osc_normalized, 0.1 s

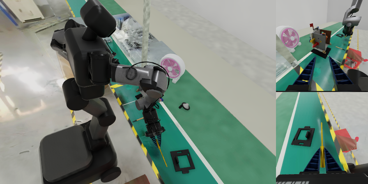R 217 -495 69, -2 -72 -70, -98 15 -13, 13. L 229 112 201, 56 -78 -28, -81 -59 2, 43. Camera -130 -892 1081, 31 62 -73, 90 -43 1

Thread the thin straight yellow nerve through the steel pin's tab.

[0.059, 0.003, 0.145, 0.023, -0.147, -0.121, 1.00, 0.000, 0.000, 0.000, 0.000, 0.000, 0.000, 0.12]
